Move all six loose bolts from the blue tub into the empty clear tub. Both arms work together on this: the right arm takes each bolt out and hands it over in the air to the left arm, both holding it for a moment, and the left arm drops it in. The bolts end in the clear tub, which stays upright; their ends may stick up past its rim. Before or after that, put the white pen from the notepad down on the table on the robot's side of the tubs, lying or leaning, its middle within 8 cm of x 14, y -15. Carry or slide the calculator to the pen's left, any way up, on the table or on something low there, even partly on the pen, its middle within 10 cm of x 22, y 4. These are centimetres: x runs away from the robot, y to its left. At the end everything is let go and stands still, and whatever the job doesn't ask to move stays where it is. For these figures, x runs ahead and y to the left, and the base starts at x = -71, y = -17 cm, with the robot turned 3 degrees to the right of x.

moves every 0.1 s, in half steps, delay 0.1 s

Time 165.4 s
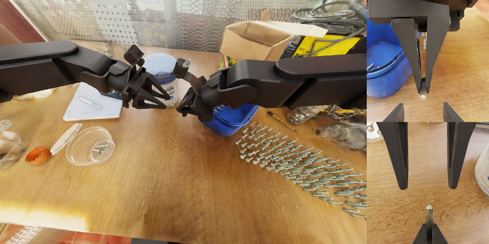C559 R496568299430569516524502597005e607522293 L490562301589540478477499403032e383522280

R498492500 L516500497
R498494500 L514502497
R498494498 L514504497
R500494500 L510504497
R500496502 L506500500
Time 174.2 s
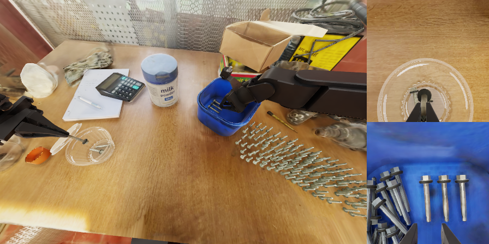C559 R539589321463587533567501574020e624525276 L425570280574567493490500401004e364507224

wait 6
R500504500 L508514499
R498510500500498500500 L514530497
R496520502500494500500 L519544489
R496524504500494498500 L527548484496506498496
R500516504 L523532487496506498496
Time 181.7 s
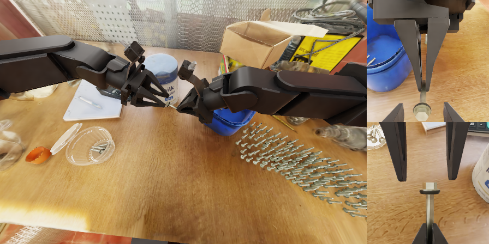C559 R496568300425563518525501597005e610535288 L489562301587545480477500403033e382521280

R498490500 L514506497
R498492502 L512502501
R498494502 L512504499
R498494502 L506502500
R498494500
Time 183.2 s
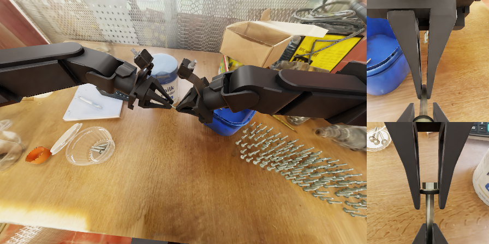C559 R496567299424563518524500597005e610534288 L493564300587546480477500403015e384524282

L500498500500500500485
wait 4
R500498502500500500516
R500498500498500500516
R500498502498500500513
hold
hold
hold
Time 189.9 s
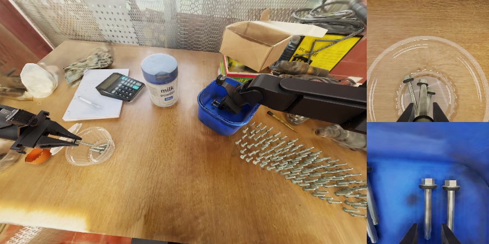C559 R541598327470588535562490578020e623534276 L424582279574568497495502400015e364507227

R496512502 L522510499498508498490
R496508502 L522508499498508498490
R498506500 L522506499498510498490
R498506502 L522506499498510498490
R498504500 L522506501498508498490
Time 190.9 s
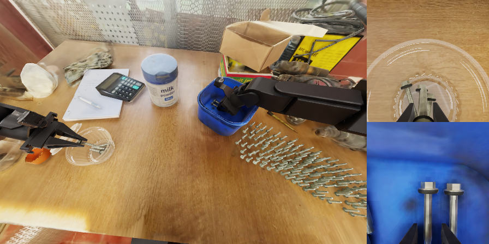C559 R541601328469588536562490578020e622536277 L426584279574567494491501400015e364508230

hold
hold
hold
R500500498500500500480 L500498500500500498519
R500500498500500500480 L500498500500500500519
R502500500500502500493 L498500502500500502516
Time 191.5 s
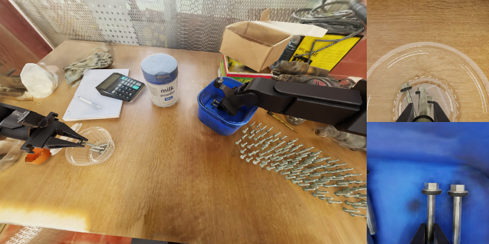C559 R540601327469588535561490579006e622536277 L427584279574567494491501400023e364508230

hold
hold
hold
hold
R506480496 L498472500500502496500
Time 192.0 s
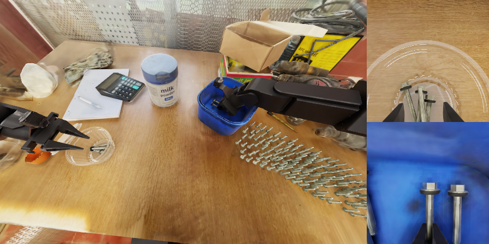C559 R540601328469588536561490578005e622535277 L427584279574567494491501400032e364508230

R507460492 L500444500499504492500
R509426491 L513428517503502492500
R508396496 L522430525505500492500
R500376508510496505496 L530454526506502494500
R495380508511492509496 L542474529504502496500
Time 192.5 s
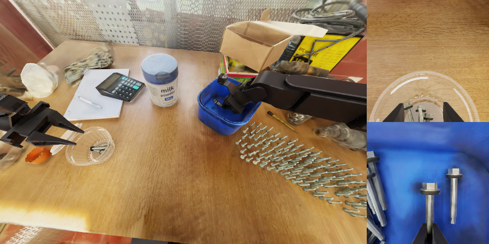C559 R543593325471590532562492578005e624532275 L431572280578561489487498401032e364508230

R496396502509492509496e519468481 L548482527502504496500
R490400501511490511496e517476481 L548482525502504496500
R474398494511486517496 L550480527502504494500
R473408490509486515496 L548484523504506494500
R459430483511486515496 L548482523504504496500
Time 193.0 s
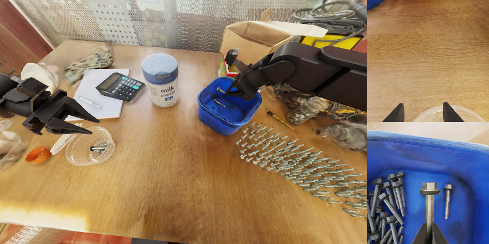C559 R540575324461587531556496583005e627527272 L442569286581558487485498401032e365511239

R444456471511486515496 L547480521502504496500
R433472458507482516496 L547482519502506496500
R423476453507478516496 L551482521502504494500
R425482453505480516496 L549484521502504494500
R429482452505482516496e477532521 L547484517500506494500
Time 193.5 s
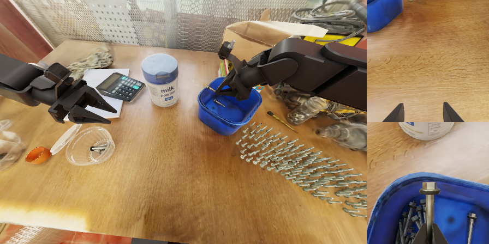C559 R527569318447579530547498588005e625528275 L454565292583554486483500401032e367514250

R429484452505482516496e475536522 L547484521500504496500
R427484451505482518496 L548484523502502496500
R429480454507482516496 L545484521502504496500e517518541
R431480452507482516496 L547484521500504496500e519520543
R431484452505480516496 L552484527502502494500
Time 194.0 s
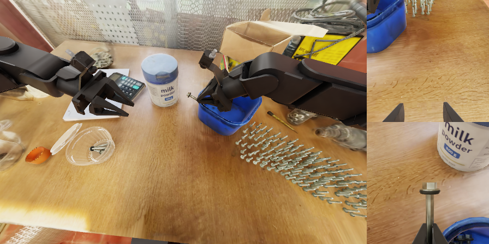C559 R510569309435571525536500593005e618536280 L467562296584550482479499402032e371517261

R437486452505482514496 L546486525500502494500
R445488459505486512496e467532518 L552486525500502494500
R451488461503486512496e471530514 L558486530502502496500
R466486472503490510496 L543486521
R487480487504494506496 L537496512
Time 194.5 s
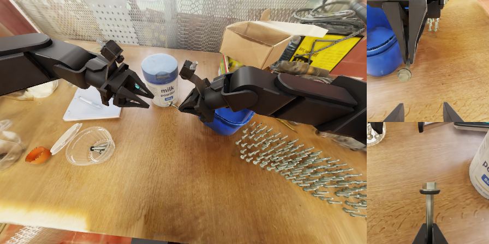C559 R497569301426564519526502597005e611544285 L480560300586546479476500403032e377521272

R497480492 L533504508500498498500
R500482494 L536508498
R500482494 L528510496
R500482494 L518512493
R500484496 L516510493
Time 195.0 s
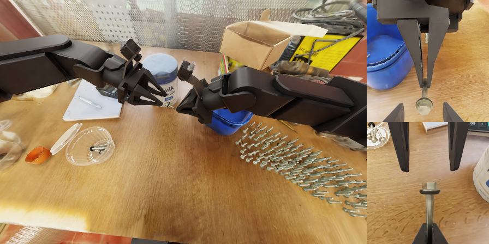C559 R496569300425563518524501597005e610544286 L488561302587545480477500403032e382523279

R500488500 L515510491
R500492502 L515510491
R500494502 L513510491
R500494502 L513508491
R500494502 L513508491
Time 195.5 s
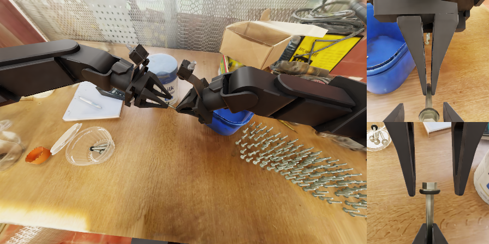C559 R496568299424563518524501597005e610544286 L491562302587544480477500403032e383525280

R500494502 L508506494
R500494502 L504504494
R500496502 L500502496
L500502496
hold
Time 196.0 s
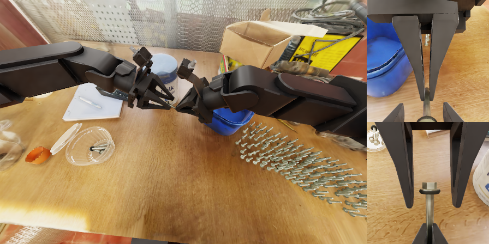C559 R496567300424562518524501597005e610544286 L493563301587544479477500403032e384526281

hold
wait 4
L500500500500500500467
L500500500500500500467
L500498500500500500481
L500498502500498500485
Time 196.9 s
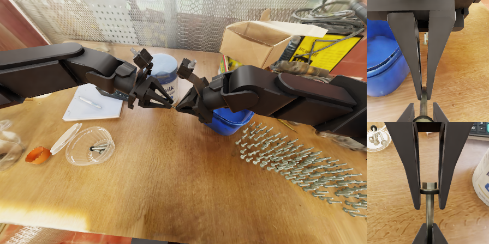C559 R496567300424563518524501597005e610544286 L493564300587545479477500403015e384526281

L500498502500498500485
L500498502500500500485
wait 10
R500498500500500500516
R500498500500500500516
R502498500500500500513
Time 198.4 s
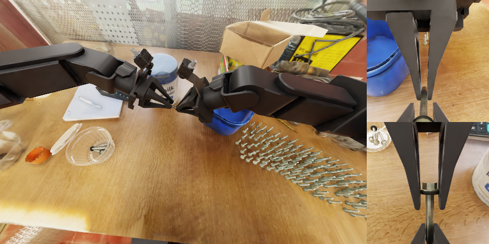C559 R496567300424562518524501597012e610544286 L493564300587545479477500403015e384526281

hold
hold
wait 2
R523500511500508494500 L478488503
R543500521501514488500 L456476509
R564496528503518486500 L432480508502492504490
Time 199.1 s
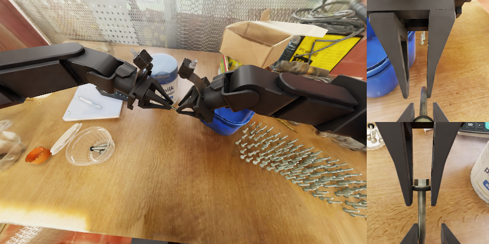C559 R498568300426564519526500597020e611543285 L492563300586545477474500403015e383525281

R577496539503524484500 L410490500504488508490
R568494534503522486500 L409498490503488508490
R558492526503518486500 L417500485503490508490
R560492524503518486500 L418504479503492510490
R564492528503520486500e530488472 L417504479503490510490
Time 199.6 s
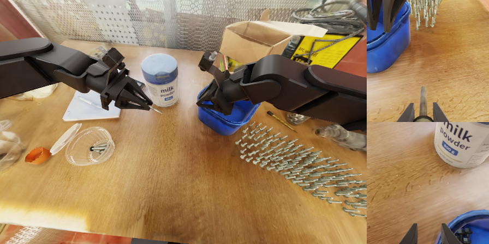C559 R514568308441574532542495590020e619537279 L477563298585549479477499403015e376521270

R566494528503520486500e528490470 L416506477503488510490
R562494528505520488500 L416506473502490508490
R564500526503520486500 L416506473502490508490
R566498528503520484500 L416506475503488510490
R566498534503520484500 L416504473503490510490
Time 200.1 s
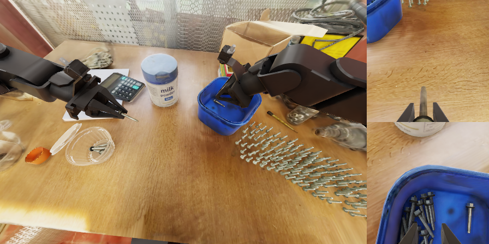C559 R530568315457580542556487582020e625533273 L459565292582555484481500402015e369516254

R566500534503520486500 L418504473501490510490
R561522538503522486500 L418506475501488510490
R553540539501520486500 L416506477503488510490
R542550531497516486500 L414506477501486510490
R530560526497512490500 L419504479503486510490
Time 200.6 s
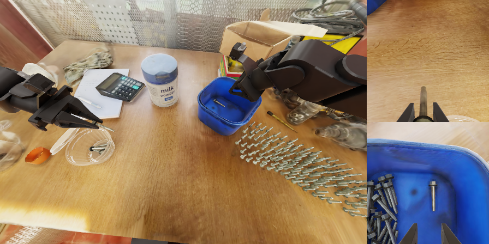C559 R543570322473582550565477572020e628530270 L443568285578561486483500402015e365512240

R513566517496508494500 L427504481502488508490
R506568508494506494500 L437500482500488506490
R498556506496504496500 L445500485501490508490
R498540504 L457500487500492506490
R500538502 L463496490502490504490
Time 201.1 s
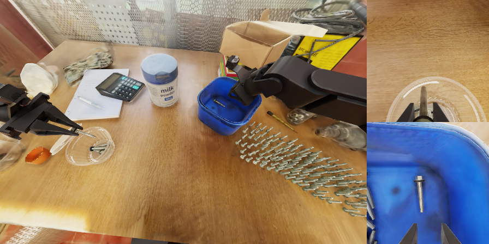C559 R546580327480583551568475568020e626534272 L431570282576564489486500401015e364508231

R500536502 L465496490502492506490
R500538500496502496500 L465496488500492504490
R498536500 L467496492500492504490
R498534500e492526501 L467496492502490504490
R498534500e494526500 L467494492502492504490
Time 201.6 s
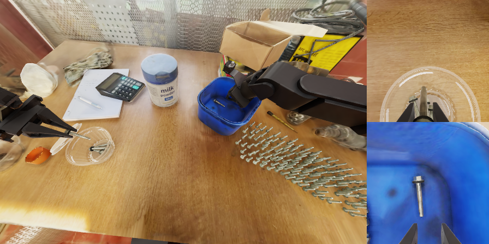C559 R546584328481584552568474568020e626536272 L428570281575565490486500401015e364507228

R500532500 L467494490502492506490
R500518502 L476494494502492504490
R500516498 L480492495502492502490
R498514496 L482492495502492502490
R498514496 L482494495502494504490
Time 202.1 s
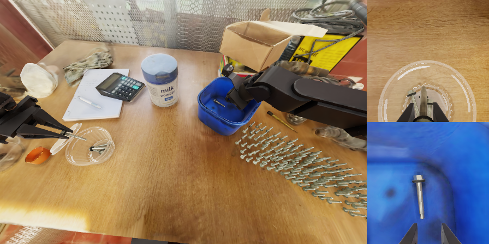C559 R546587329481584551569474568020e625538272 L426570280575566491487500401015e364507226

R498514496 L482494495500494504490
R498514496 L482494495502494502490
R500510498 L488492497
R500504500 L492498497
L500496498
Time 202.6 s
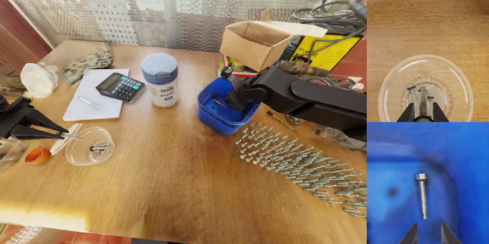C559 R546588328481584550569475568020e625539272 L423570280574567493490501401015e364506224

L502496498
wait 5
R498512504500502500500 L506518500
R497524508 L514536499
R497534508 L517550491496502502490
R501532508 L523548489494504500490
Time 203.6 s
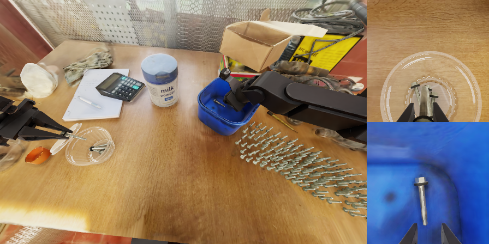C559 R545592330481584551569474567020e624541273 L424575281574567497493503400015e364506224

R502528508 L523542491494506500490
R500516504 L522524495496508500490
R500514502 L524522498498508498490
R500514502 L522524501498508498490
R500516502 L522528497496510498490
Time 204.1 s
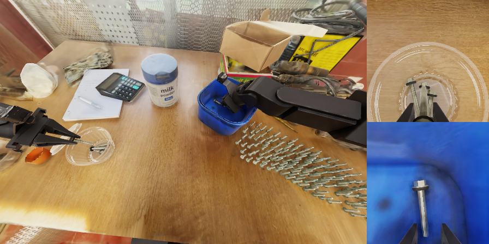C559 R545596331482584551570474567020e622543274 L424580280573568498495502400015e364506226

R500514500 L522524501498510498490
R498512502 L520518501496508498490
R498514502 L518512499496508498490
R500512500 L518508501498508498490
R502512498 L520508501498508498490
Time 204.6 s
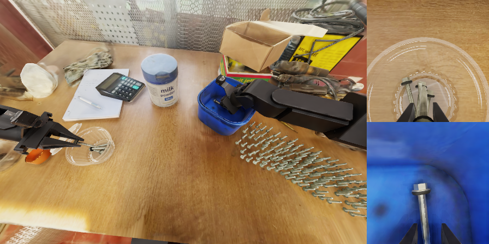C559 R545599332482584551570474567020e622544274 L425583279573568497494502400015e364507228

R500510500 L518508501498508498490
R500506500 L518508503498508498490
L512504503
L506502500
hold
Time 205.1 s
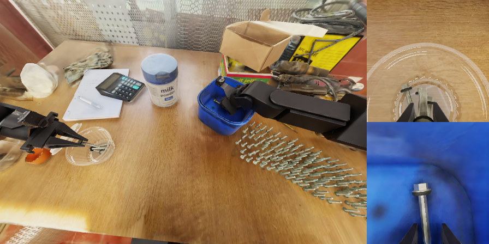C559 R545600333482584551570474567020e621545274 L427584279574567494491501400015e364508230

hold
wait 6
R500500498
R500500498500502500480 L500498500500500500519
R500500498500500500480 L500498500500500500519
R500498498500500500493 L500498500500500500516
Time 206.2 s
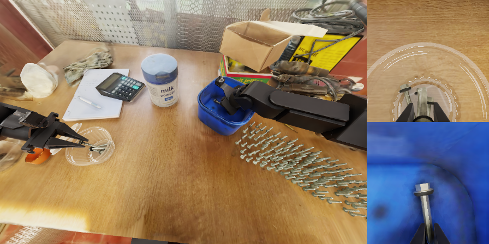C559 R544600333482584551570474567007e621545274 L427584279574567493490501400023e364508230

hold
hold
hold
hold
R503478492 L500472500500500496500
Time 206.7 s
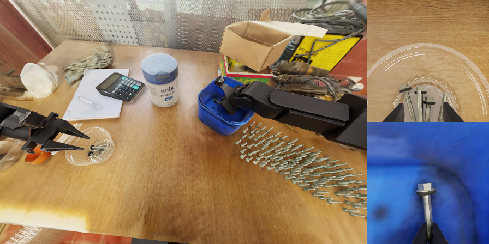C559 R544600333482584551570474567005e621544274 L427584279574567493490501400032e364508230

R505456488 L500446500498502494500
R503420488 L513426515501502490500
R502386496506498502496 L522426527505502492500
R495368510510494507496 L532450528506502494500
R493380508511490511496 L540472532506502494500
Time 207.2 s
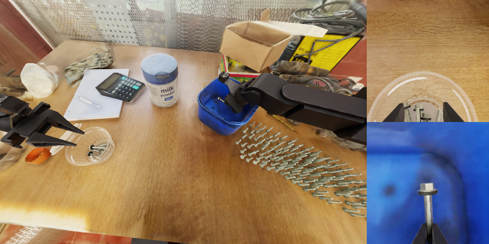C559 R546591329484587547570476568005e624540273 L431573279577562489487498401032e364508230

R500394506509490509496e523464483 L548478527502502494500
R502426506506494508496e515476485 L527484516
R482428501507488514496 L533482518504504496500
R463426484505478518496 L546480523504502494500
R467420490509482515496 L552478523503504492500
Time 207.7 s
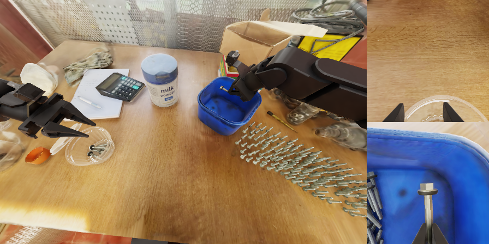C559 R543576327471585544564483575005e627535271 L440570284579560488487498401032e365510237

R459440483509484513496 L545480517502506494500
R444464471507484516496 L543478519502504494500
R429476458503480516496 L550480523502504494500
R446482467501484512496 L531484514
R448486465501484512496e485524511 L531484512502504496500
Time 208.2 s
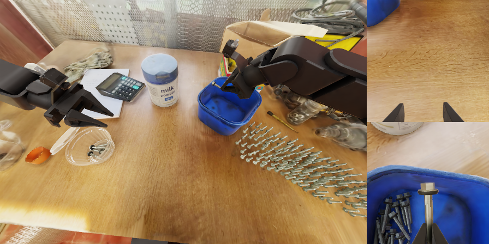C559 R532569322457580542556487582005e626535273 L451567289582555486484499401032e367514247

R442484464501482514496 L537482518
R423486453501478518496 L551478521502504494500
R446484467503484512496 L533484508502504496500
R454486465501484512496 L529486508500504496500
R446486463501484514496 L535482516500502494500e510514529
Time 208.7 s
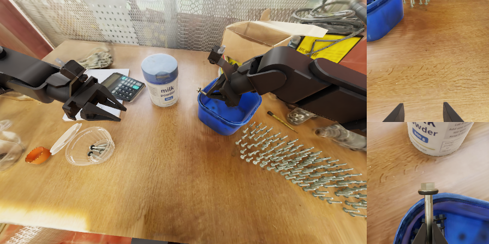C559 R520569315445575536547493588005e621540276 L460565293583553484482499402032e369516255

R429488450499478516496 L550480523502504494500e517520543
R446486463501482512496 L531484516
R454488467501486512496 L527486518502500496500
R445490461499484514496 L536484524500498494500
R433492448499478516496 L548480523500502494500
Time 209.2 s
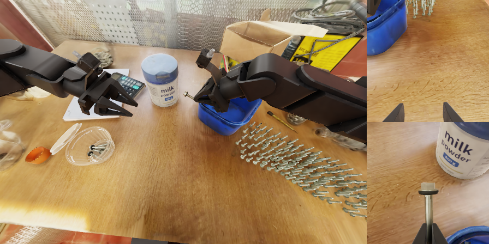C559 R508568309434569529537497593005e616545280 L469563296585550482480499402032e372519262

R435490452501478514496e459538519 L558480524500504494500
R449492461501484512496e467534512 L560480528502502494500
R464488476501490510496 L543486521
R485484491502496504496 L535494508500502496500
R496486498 L530502506
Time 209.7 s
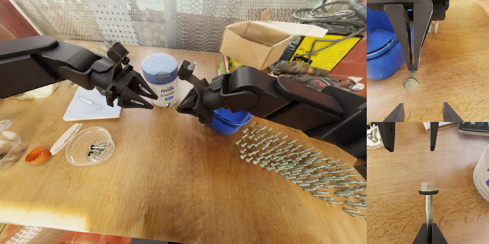C559 R496569300425564518525502597005e609552283 L482561300586546479477500403032e378523274

R496484498 L536506502
R496484498 L526506494
R496484498 L518506493
R496484498 L516506493
R496486498 L515508491
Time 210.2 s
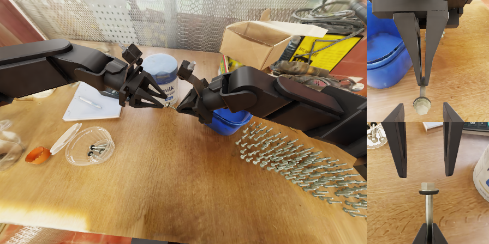C559 R496569300425564518525502597005e609552283 L488562301587545481478500402032e381525278

R498488498 L515506489
R500490500 L513504491
R500492502 L513504491
R500494502 L513506491
R500494502 L508504494
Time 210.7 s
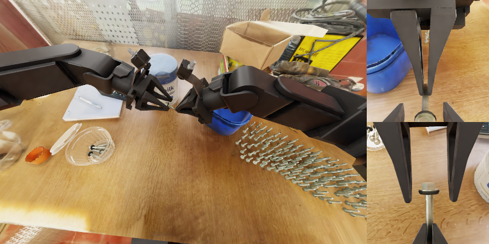C559 R496568299425563518524502597005e608552283 L492564300587545480478500402032e383526280

R500494502 L502500494
R500496502 L500496498
L500496498
L500496498
L500496498
L500496498
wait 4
L498498500500500500467
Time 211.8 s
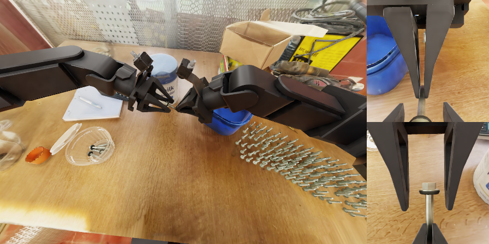C559 R496567299425563518524501597005e608552283 L492565300587545480477500403032e383527281

L498498500500500500467
L498498500500500500481
L498498500500500500486
L498498500500500500486
L498498500500500500486
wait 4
R500498500500500500516
R500498500500500500516
